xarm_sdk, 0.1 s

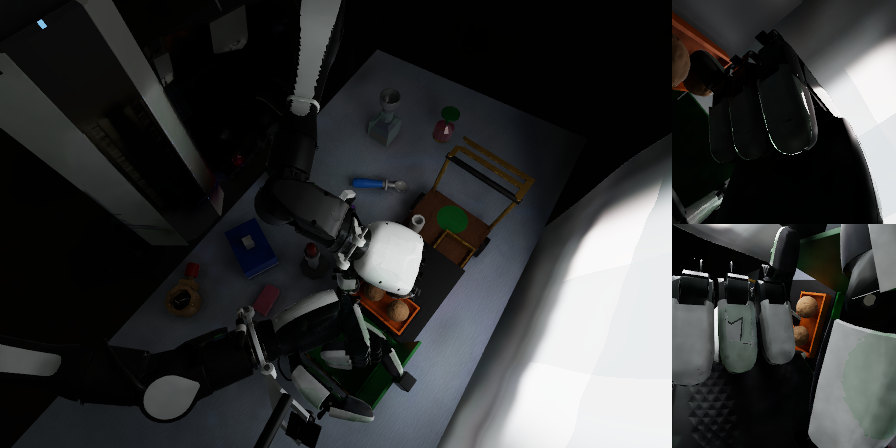R 620 -78 243, 87 1 -50, 1 -100 -1, 43, tips 39 101 68, 40 34 75, 23 74 8, 39 72 -5, 53 72 -17. L 532 46 133, 25 -43 -86, 87 50 0, 44, tips 29 -106 73, 30 -37 76, 19 -74 9, 32 -73 -5, 47 -73 -20. Camera 578 -108 717, -26 32 -91, 77 63 0
right.set_servo_cartesian([620.2, -78.0, 242.7, -179.2, -60.0, -0.1])
right.set_gripper_position(385)
right.move_thumb(39.1, 101.2, 68.3)
right.move_index(39.8, 34.5, 74.6)
right.move_middle(23.4, 73.7, 8.2)
right.move_ring(38.7, 71.8, -4.9)
right.move_little(52.7, 72.4, -16.8)
left.set_servo_cartesian([532.2, 46.2, 132.9, 179.8, 30.3, 120.0])
left.set_gripper_position(395)
left.move_thumb(29.3, -106.5, 72.9)
left.move_index(30.4, -37.4, 76.3)
left.move_middle(19.5, -73.8, 8.9)
left.move_ring(32.0, -72.8, -4.8)
left.move_little(47.3, -72.7, -19.9)

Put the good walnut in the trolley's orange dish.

right.set_servo_cartesian([620.1, -78.0, 242.6, -179.3, -60.0, 0.0])
right.set_gripper_position(354)
right.move_thumb(39.0, 102.0, 68.4)
right.move_index(39.8, 33.7, 74.8)
left.set_servo_cartesian([531.8, 46.2, 168.1, 179.5, 30.6, 119.7])
left.set_gripper_position(451)
